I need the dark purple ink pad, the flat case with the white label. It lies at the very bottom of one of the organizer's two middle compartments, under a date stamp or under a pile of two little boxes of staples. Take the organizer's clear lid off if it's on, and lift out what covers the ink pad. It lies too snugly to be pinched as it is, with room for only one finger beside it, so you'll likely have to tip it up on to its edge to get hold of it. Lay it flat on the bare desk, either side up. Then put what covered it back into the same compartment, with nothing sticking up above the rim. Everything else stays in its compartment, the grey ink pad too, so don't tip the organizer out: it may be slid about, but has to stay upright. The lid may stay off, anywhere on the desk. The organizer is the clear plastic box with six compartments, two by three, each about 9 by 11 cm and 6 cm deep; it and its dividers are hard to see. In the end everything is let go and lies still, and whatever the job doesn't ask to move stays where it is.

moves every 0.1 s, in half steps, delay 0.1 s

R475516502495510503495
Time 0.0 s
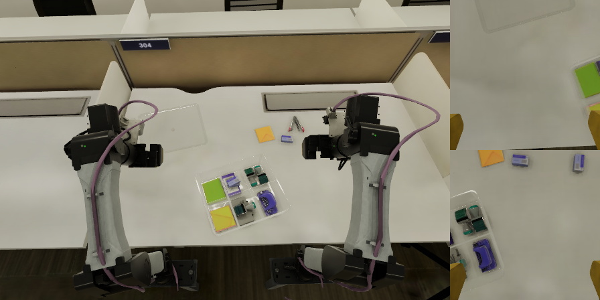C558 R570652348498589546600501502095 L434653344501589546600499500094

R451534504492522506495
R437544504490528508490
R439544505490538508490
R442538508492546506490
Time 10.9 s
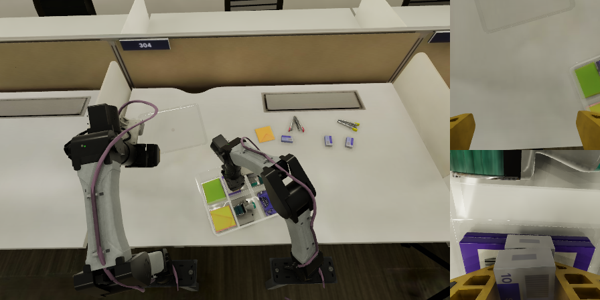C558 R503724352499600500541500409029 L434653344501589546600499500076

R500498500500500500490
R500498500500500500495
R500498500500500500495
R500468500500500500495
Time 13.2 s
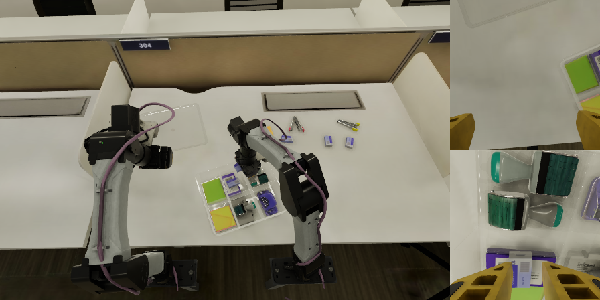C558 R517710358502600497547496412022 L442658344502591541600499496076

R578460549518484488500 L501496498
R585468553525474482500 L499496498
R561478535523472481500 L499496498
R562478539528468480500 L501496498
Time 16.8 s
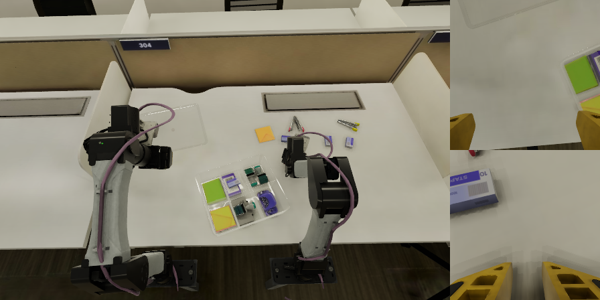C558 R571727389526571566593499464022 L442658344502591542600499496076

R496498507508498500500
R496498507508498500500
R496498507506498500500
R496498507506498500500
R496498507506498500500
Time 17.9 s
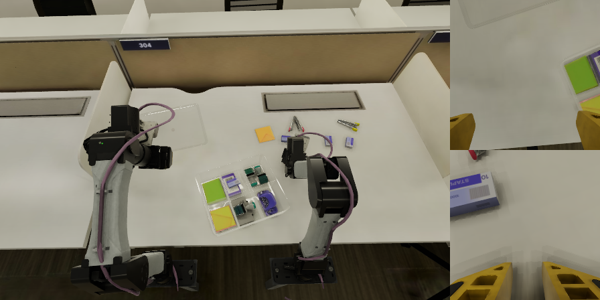C558 R571727389526570567593500464022 L442658344502591542600499496076

R498498501
hold
hold
hold
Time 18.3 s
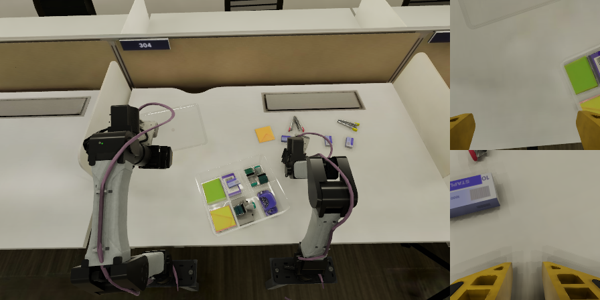C558 R571727389526569568593500464022 L442658344502591542600499496076

hold
hold
hold
R499498502500498500534
R499498502499498502534
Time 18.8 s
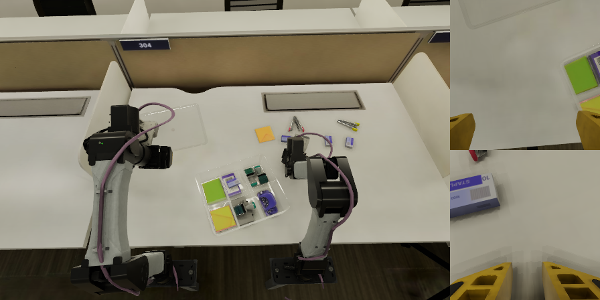C558 R571727389526569568593500464022 L442658344502591542600499496076

R499498502499498502520
hold
hold
hold
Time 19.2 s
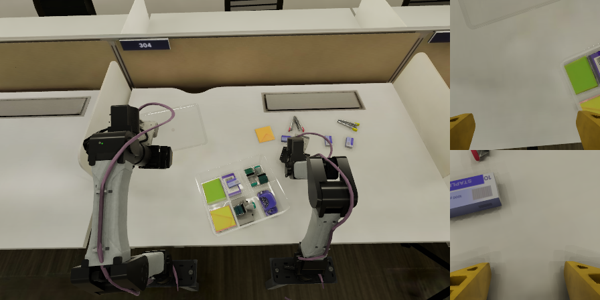C558 R571727389525569568594500465055 L442658344502591542600499496076

R496452499497504505500
R492408498492510508500
R465382483483520516500
R439364474484530523500
R421402455479532524500
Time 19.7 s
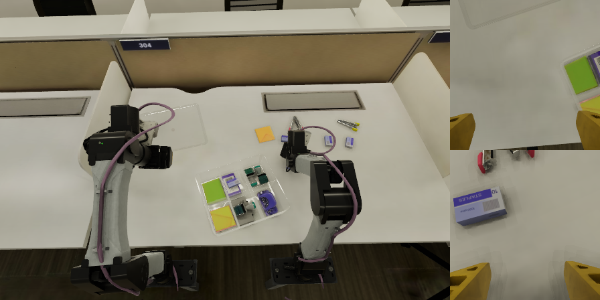C558 R569717390524573564592503461055 L442658344502591542600499496076

R423454432472534522500
R434490421466538520500
R465494435474532512500
R464482449480532511500
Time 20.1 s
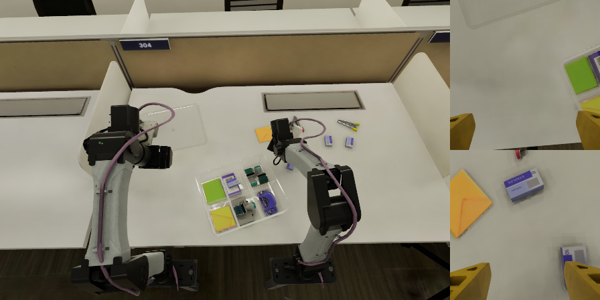C558 R554709384521582553587509452055 L442658344502591542600499496076

R457480452483532510500
R440474451480534511500
R454480461485526509500
R458488456483528508500
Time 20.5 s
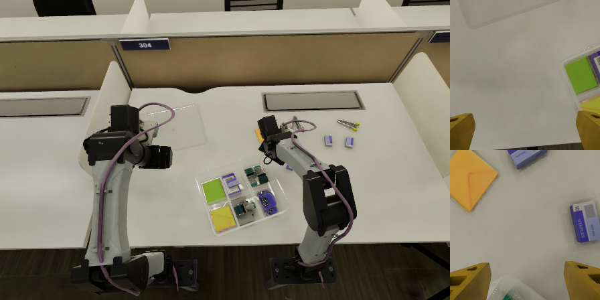C558 R544706378519588544581511442055 L442658344502591542600499496076

R455490449479530509500
R437486448478532513500
R448484460485524511500
R450486454482524512500
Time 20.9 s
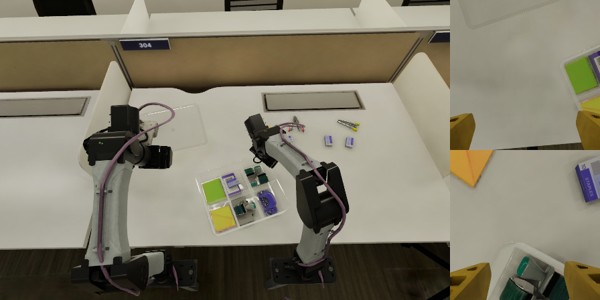C558 R536705374519592535574510434055 L442658344502591542600499496076

R449486450479526511500
R433482447478530515500
R448486455483522510500
R449486450480524511500
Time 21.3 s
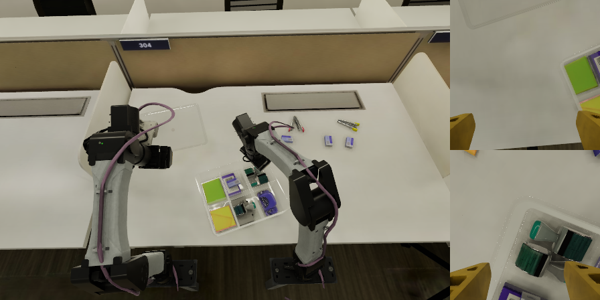C558 R524704369513596526567511426055 L442658344502591542600499496076

R448486447479526511500
R434482446476530512500
R450486454481522510500
R449486450479524509500
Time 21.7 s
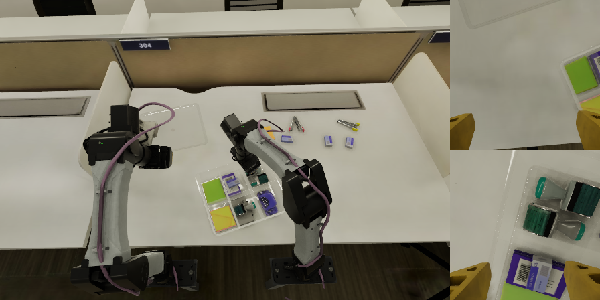C558 R514702364508598518559510420055 L442658344502591542600499496076

R450486448477526509500
R443484448477526510500
R451486450479522509500
R470504455483518504500
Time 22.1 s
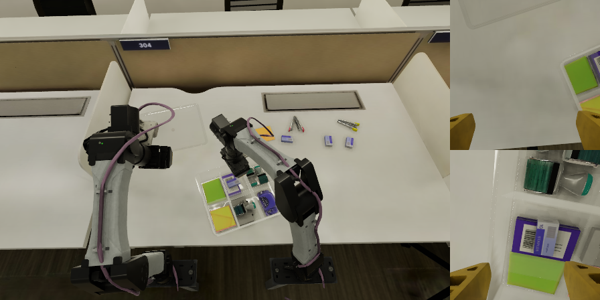C558 R504701359502600510551508414055 L442658344502591542600499496076

R488518468485516500500
R494526476488514499500
R495530478490510499500
R495528480490508497500
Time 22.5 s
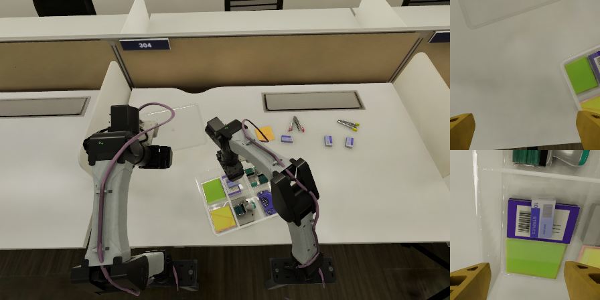C558 R500703356499600505545505411055 L442658344502591542600499496076

R494522482492506498500
R496520484494506498500
R498520483494506498500
R498520483495506497500
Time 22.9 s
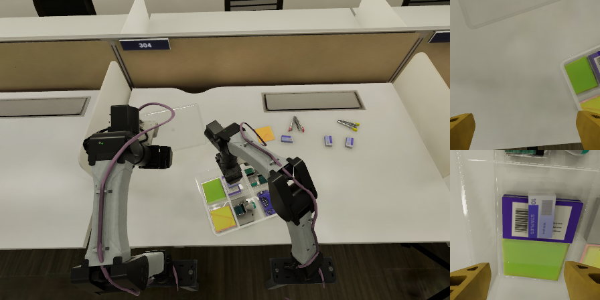C558 R499707355497600503543503410055 L442658344502591542600499496076

R498514485495504497500
R499510487495504497500
R504506486495504495500
R507504487495502495500
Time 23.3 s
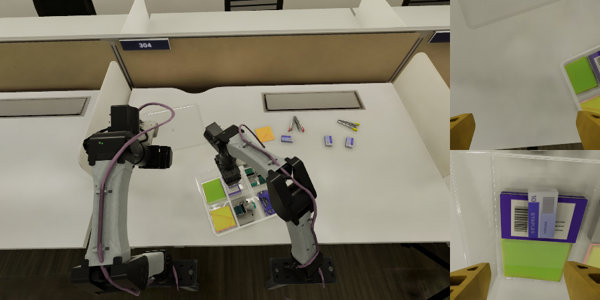C558 R498709354496600502542504409055 L442658344502591542600499496076

R508504486495502495500
R508504486495502495500
R508502486495502495500
R508502486495502495500
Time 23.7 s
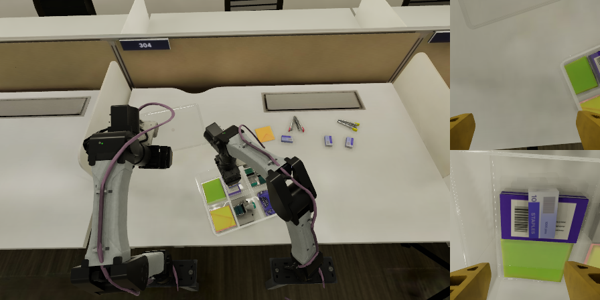C558 R498709354496600502542504409055 L442658344502591542600499496076

R508500486495502495500
R508500486495502495500
R508500486495502495500
R510500486495502495500
R510500486495502495500
R510500486495502495500
R507500487495502495500
R507500487495502495500
R507500487495502495500
R507500487495502495500
R507500487495502495500
R507500487495500495500
R507500489497500495500
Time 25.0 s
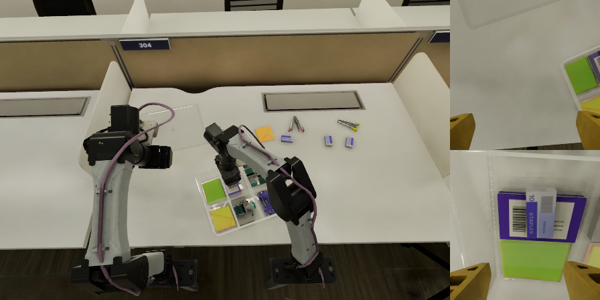C558 R498709354496600502541503409055 L442658344502591542600499496076

R506500491497500495500
R506500491
R508500492
R508500492
R508500492
R522516493
R538532496
R536544497
R523538508
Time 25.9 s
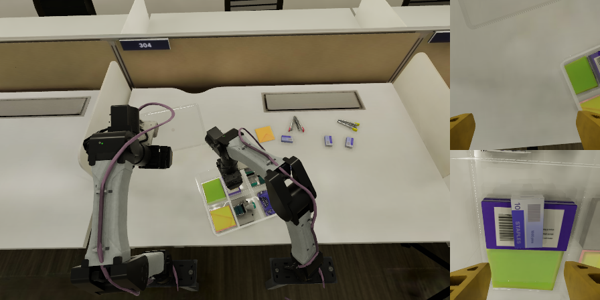C558 R501714351499600498541498409055 L442658344502591542600499496076

R508526517507498504500
R499514518509498504500
R500512516507498504500
R503514513506498502500
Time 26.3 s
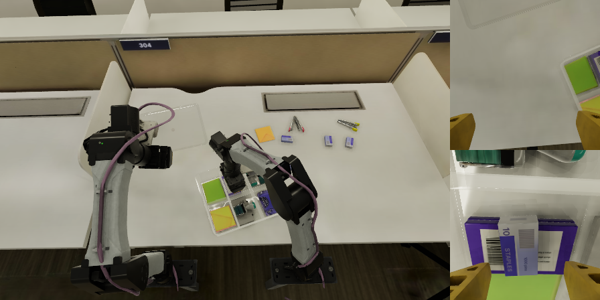C558 R503719351499600498541498409055 L442658344502591542600499496076

R504518509
R506520508
R506520508
R506522508
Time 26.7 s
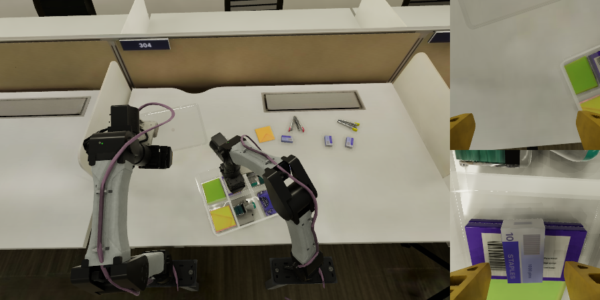C558 R502721352498600499541500409055 L442658344502591542600499496076

R507522506
R507516506
R507510506
R507506506
